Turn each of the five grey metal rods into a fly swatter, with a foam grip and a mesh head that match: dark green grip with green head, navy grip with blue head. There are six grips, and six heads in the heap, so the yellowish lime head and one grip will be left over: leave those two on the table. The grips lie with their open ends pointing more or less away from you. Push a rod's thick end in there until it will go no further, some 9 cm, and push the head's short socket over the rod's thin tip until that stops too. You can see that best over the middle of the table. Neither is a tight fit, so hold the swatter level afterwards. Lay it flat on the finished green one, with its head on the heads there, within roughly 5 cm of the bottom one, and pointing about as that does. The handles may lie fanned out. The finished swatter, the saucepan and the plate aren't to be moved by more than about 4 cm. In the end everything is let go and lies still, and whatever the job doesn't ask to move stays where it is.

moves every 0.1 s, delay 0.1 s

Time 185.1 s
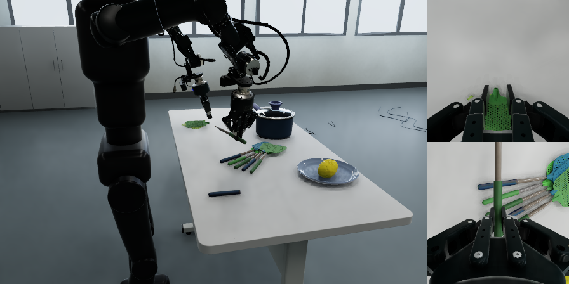C520 R526603534493596528412508452013e498494485 L499621652528596504488499599028e447504653

R502498500 L501504499
R502499500
hold
R502499499
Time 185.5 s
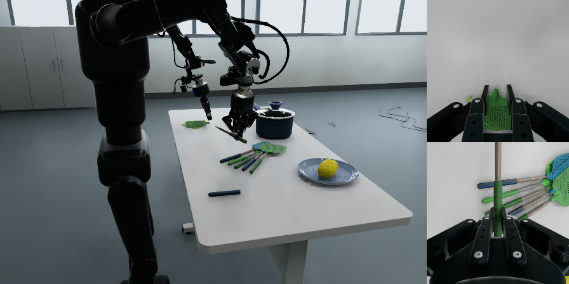C520 R527603534494596527413508452013e498493486 L499622652528596504488499599028e447505653

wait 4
L500503500
L500506500
L499505500
L499505499
L500506499
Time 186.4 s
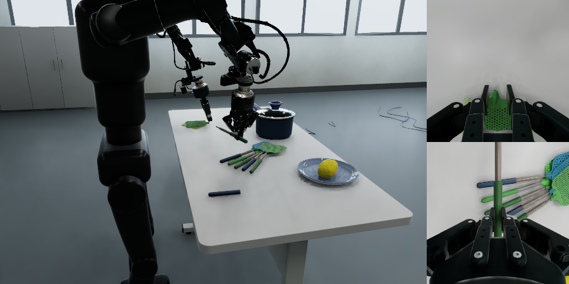C520 R527603533494596527413508452013e498493486 L499624652528596504488499599028e447507653

L499505499e496508502
L499505500e495508503
L497507502
L498507502
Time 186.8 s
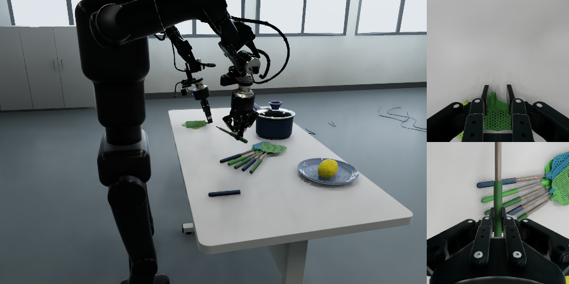C520 R527603533494596527413508452013e498493486 L499626651528596504489499599028e447509653

L499506500
L500503500499500501472
L499501500499500501472
L500500500500500500485
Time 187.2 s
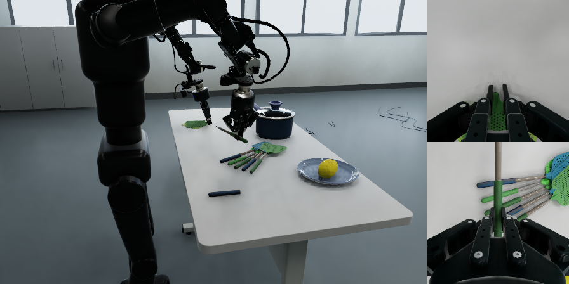C520 R527603533494596527413508452013e498493486 L499628652527596504488499599008e447510653

L500500500500500500493
L499500500500500500493
L499500499500500500493
hold
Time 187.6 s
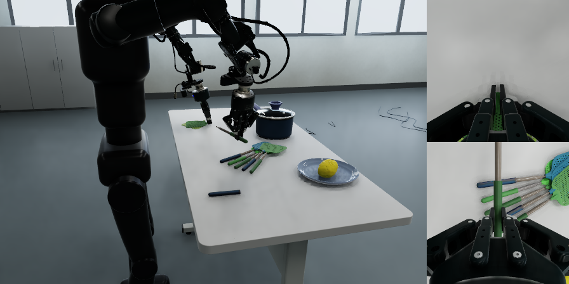C520 R527603533494596527413508452013e498493486 L499628652527596504489499599008e447510653

hold
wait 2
L500488501
L500477501
L502470498500501499493
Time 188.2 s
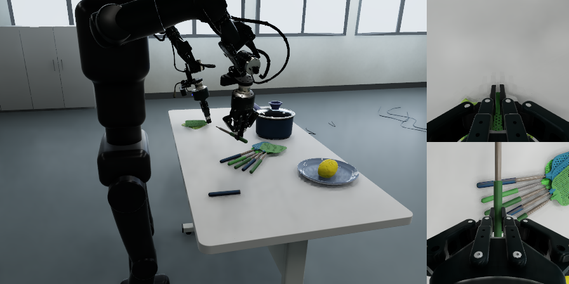C520 R527603533494596527413508452013e498493486 L498626651527596504489499599008e446508653

L502469495500503498493
L503477482499508495493
L503485472498513493493
L500492464497516493493
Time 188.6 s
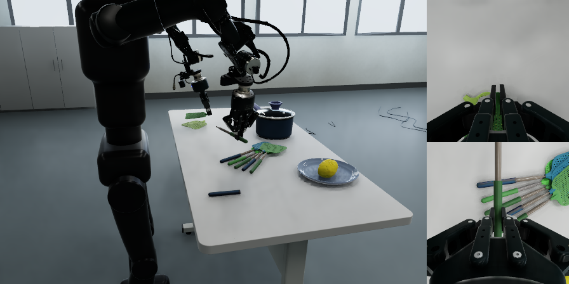C520 R527603533494596527413508452013e498493486 L499615646532595500497501600008e442502656

L500495464497516493493e492502504
L499498477498510496493e494504503
L499498478497509496493
L500497469497514493493
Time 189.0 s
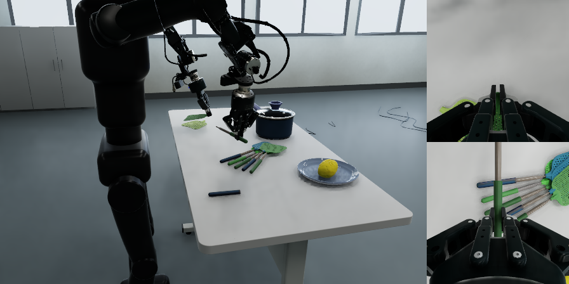C520 R527603533494596527413508452013e498493486 L500613632540591489519503598008e440502657

L499498477498510496493
L497499477498510497493
L500498468498515494493
L498499475498510496493
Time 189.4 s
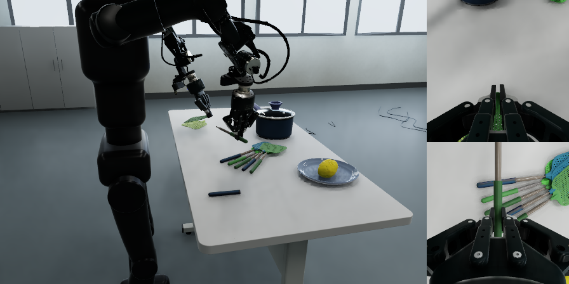C520 R527603533494596527413508452013e498493486 L500611620545587479537503593008e440502657

L498499476498510496493
L500498468498515494493
L498499475498510496493
L498499475498510496493
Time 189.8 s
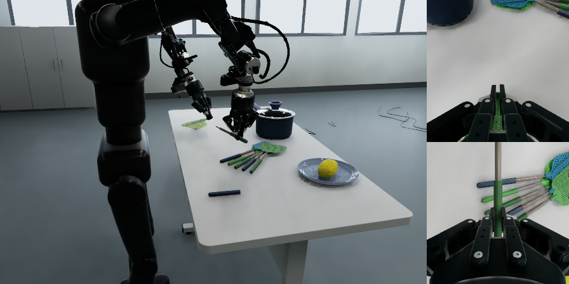C520 R527603533494596527413508452013e498493486 L500610611546584471550503587008e442503656

L498498468498515494493
L498499475497511496493
L498500476498510496493
L499499470498514494493
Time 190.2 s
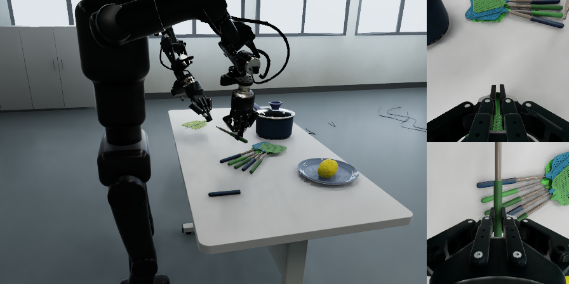C520 R527603533494596527413508452013e498493486 L500609600547579461564501577008e444505655

L499499476498510496493
L499499477498510496493
L500498471498514494493
L499499477499510496493
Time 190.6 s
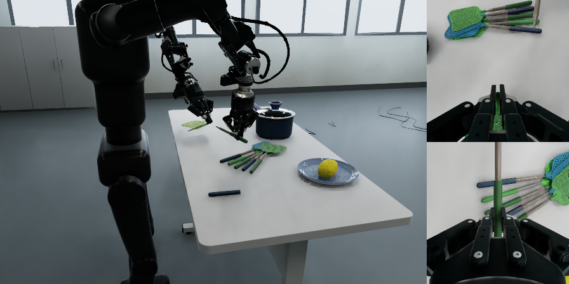C520 R527603533494596527413508452013e498493486 L500608589545574450576497565008e447507653

L499500481499509497493e504508497
L499499479498510496493e504509497
L500499480498508496493
L500499484499507497493
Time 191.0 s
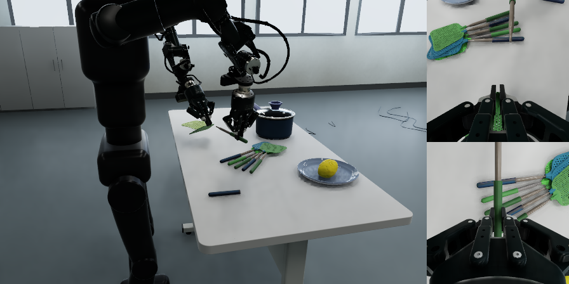C520 R527603533494596527413508452013e498493486 L499607579542570442585494553008e450510651

L502500487500505498493
L503501490
L504501491500502499493
L504501493
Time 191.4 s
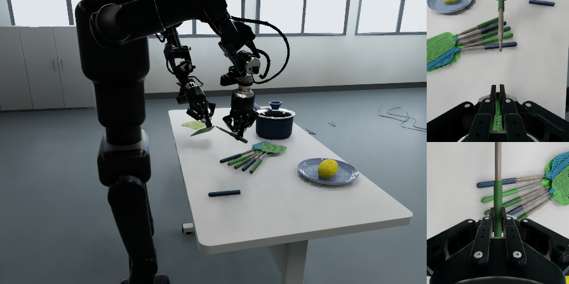C520 R527603533494596527413508452013e498493486 L499607575540569440587492549008e452511650

L503501493500501499493
L503501492500502499493
L502501493
L501500496
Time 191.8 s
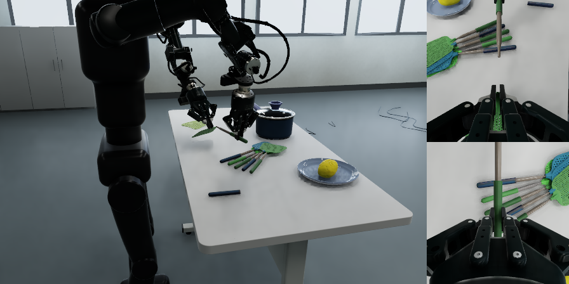C520 R527603533494596527413508452013e498493486 L500607572540568439588492547008e453513648

hold
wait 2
L507495493498499500493
L512491485497497500493
L511491484
